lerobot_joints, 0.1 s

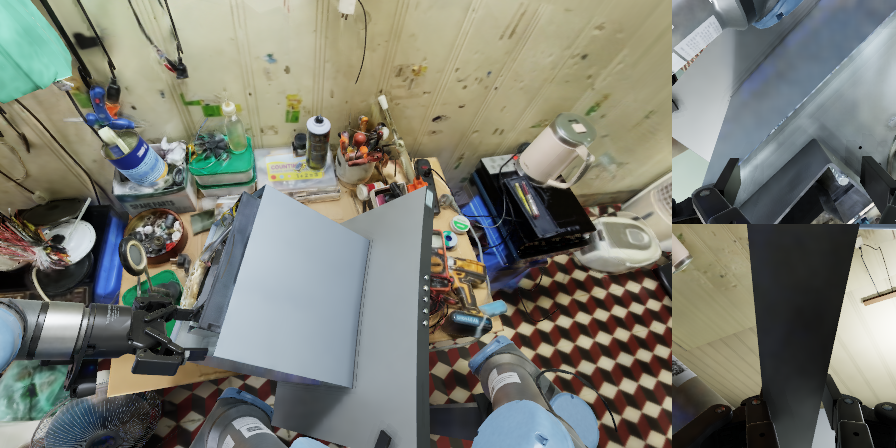R joints 30 -124 -85 -173 65 45, 52 19 326, 79 -51 35, 27 79 55, 38. L joints -37 -67 -109 -146 64 -57, 265 313 360, -5 -82 -56, 83 28 -49, 88. Camera 122 165 979, 46 -16 -87, -17 -98 9
{"right_j1.pos": 30.0, "right_j2.pos": -124.3, "right_j3.pos": -85.4, "right_j4.pos": -173.1, "right_j5.pos": 65.0, "right_j6.pos": 44.8, "right_grip.pos": 43, "left_j1.pos": -36.6, "left_j2.pos": -67.0, "left_j3.pos": -108.5, "left_j4.pos": -145.5, "left_j5.pos": 63.6, "left_j6.pos": -57.2, "left_grip.pos": 100}

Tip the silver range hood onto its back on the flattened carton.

{"right_j1.pos": 29.7, "right_j2.pos": -122.8, "right_j3.pos": -85.6, "right_j4.pos": -173.8, "right_j5.pos": 64.1, "right_j6.pos": 44.6, "right_grip.pos": 0, "left_j1.pos": -38.2, "left_j2.pos": -68.0, "left_j3.pos": -107.3, "left_j4.pos": -145.5, "left_j5.pos": 62.8, "left_j6.pos": -59.0, "left_grip.pos": 100}
